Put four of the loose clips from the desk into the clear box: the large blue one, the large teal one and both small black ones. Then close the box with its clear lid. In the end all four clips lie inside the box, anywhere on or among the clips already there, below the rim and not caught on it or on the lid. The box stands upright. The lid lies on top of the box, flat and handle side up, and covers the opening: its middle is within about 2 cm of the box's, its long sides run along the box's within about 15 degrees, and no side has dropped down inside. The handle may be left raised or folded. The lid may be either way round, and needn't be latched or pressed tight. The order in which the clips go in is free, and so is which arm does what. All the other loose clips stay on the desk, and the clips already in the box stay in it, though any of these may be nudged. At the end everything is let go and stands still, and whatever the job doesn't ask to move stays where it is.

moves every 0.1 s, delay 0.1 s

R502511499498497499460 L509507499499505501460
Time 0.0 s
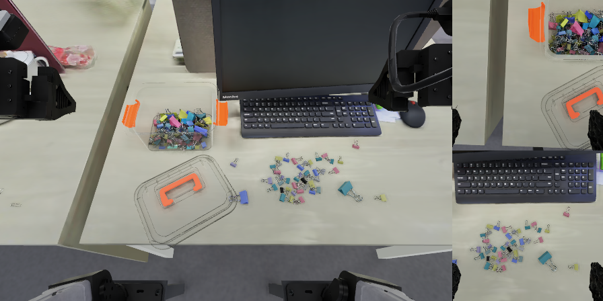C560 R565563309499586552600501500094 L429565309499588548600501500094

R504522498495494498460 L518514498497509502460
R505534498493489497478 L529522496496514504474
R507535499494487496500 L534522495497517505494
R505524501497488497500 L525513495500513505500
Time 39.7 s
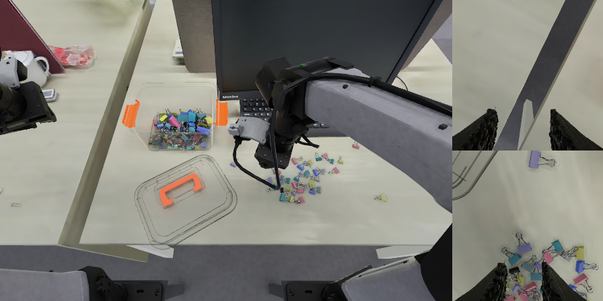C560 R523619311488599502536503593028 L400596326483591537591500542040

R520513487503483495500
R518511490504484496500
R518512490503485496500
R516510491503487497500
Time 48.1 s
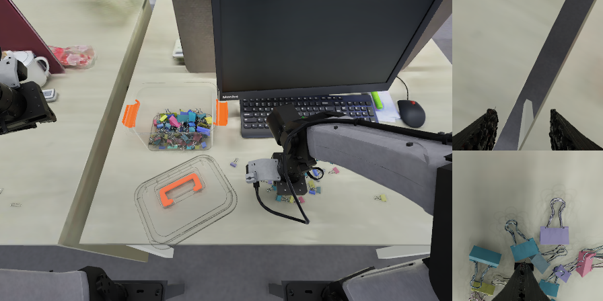C560 R535640302501600501500499600000 L400596326483591537591500542040

R501501495
R501501495498500500506
R501501495
R501501495
R501501495
R501501495
R501501495
R501501495
R501501495
R501501495
R501501495
R501500496
R501501495
R501501495
R501498496498500500522
R501496497498500500522
R503493497498500500513
R505491500
R507490503
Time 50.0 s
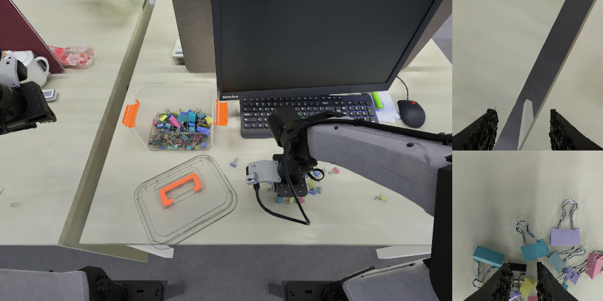C560 R535640301501600499500501600021 L400596326483591537591500542040

R508489507
R506489509504500500500
R506489511505500500500
R504490512505499500500
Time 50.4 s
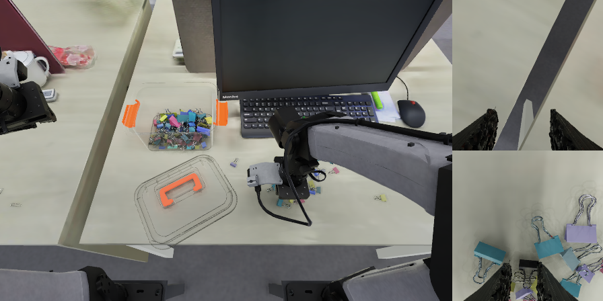C560 R536639298501600495500505600021 L400596326483591537591500542040

R504490512505499500500
R504490512505499500500
R504489512505499500500
R503490512505500500500
R501490512506500500500
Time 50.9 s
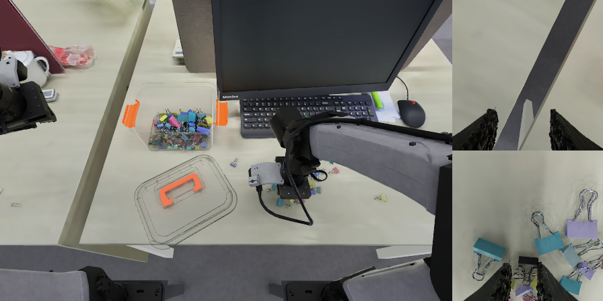C560 R537639299501600495500505600021 L400596326483591537591500542040

R500491511505500500500
R500493509504500500500
R501497506
R502500502
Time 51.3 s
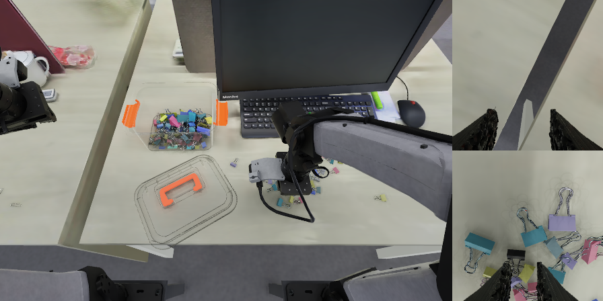C560 R536637301500600498500502600021 L400596326483591537591500542040

R502500501
hold
hold
hold
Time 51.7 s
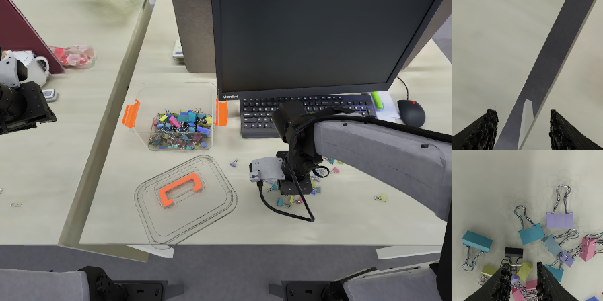C560 R537637301500600499500501600021 L400596326483591537591500542040

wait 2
R498501497500503500500
R496501494500507500500
R495503493500506500500
R496505492500505500500
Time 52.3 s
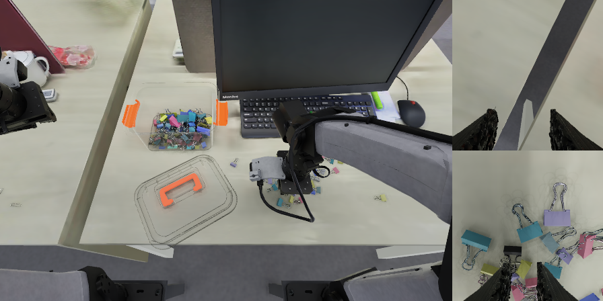C560 R537636302501600500502500600021 L400596326483591537591500542040

R496510491499503499500
R497512492
R496512496
R496512498
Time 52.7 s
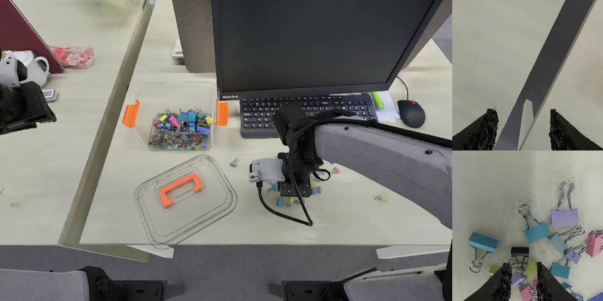C560 R537637300501600499505501600021 L400596326483591537591500542040

R496513498
R496513497
R496512497
R496511497
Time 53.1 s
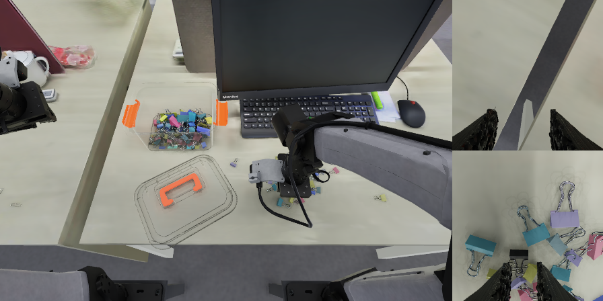C560 R537638300501600500506500600021 L400596326483591537591500542040

R496511497
R497511496
R497511496
R497509496
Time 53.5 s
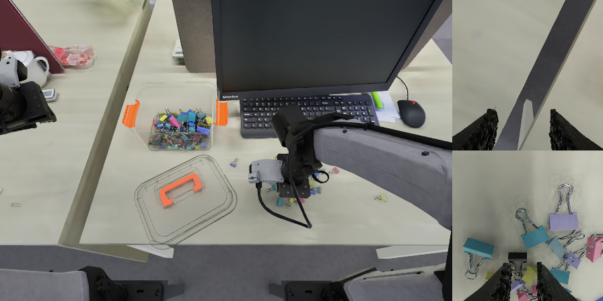C560 R537638300501600501506499600021 L400596326483591537591500542040

R498507499
R499504499
R500502499
hold
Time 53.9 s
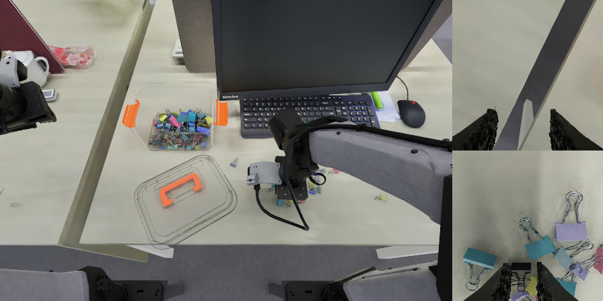C560 R536640300501600500506500600021 L400596326483591537591500542040

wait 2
R500500499499500500495
R500500499499500500495
R500500499499500500491
R500500500499500500492
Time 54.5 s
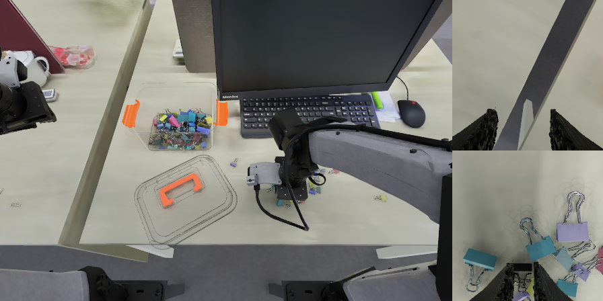C560 R536640300501600500506500600015 L400596326483591537591500542040

R500500500500500500495
hold
hold
hold
R500500500500500500506
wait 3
R500487500500504503500
R499475500501509505500
R493460505502516508500
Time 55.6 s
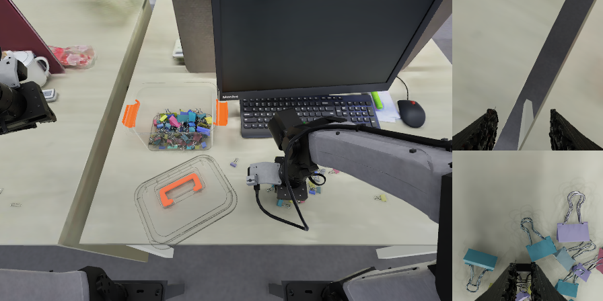C560 R536640299502600499507501600013 L400596326483591537591500542040

R486445510504521511500
R477442518505524513500
R471446518503526514500
R467453516501526515500
